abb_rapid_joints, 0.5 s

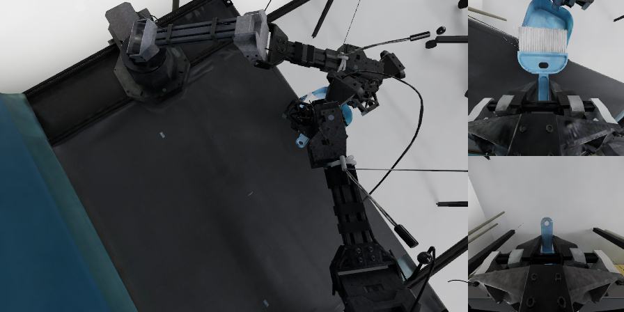R joints 51 68 -57 5 73 -41, -482 -85 -49, -12 -1 -99, 0 100 -1, 22. L joints -24 47 -42 -7 80 46, -258 -51 93, -15 -3 -99, -35 93 3, 24. Camera 11 9 792, -10 -15 -98, -85 53 0
T_ROB_R: MoveAbsJ [50.8,68.3,-57.1,5.2,73.2,-40.8], vmax, fine, tool0;
T_ROB_R: g_MoveTo 22.2;
T_ROB_L: MoveAbsJ [-24.2,46.8,-42.0,-7.4,79.9,46.1], vmax, fine, tool0;
T_ROB_L: g_MoveTo 24.0;

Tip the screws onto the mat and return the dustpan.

T_ROB_R: MoveAbsJ [49.7,67.6,-56.9,5.2,73.6,-40.4], vmax, fine, tool0;
T_ROB_R: g_MoveTo 0.0;
T_ROB_L: MoveAbsJ [-25.0,29.0,-12.9,-9.4,67.1,47.5], vmax, fine, tool0;
T_ROB_L: g_MoveTo 0.0;
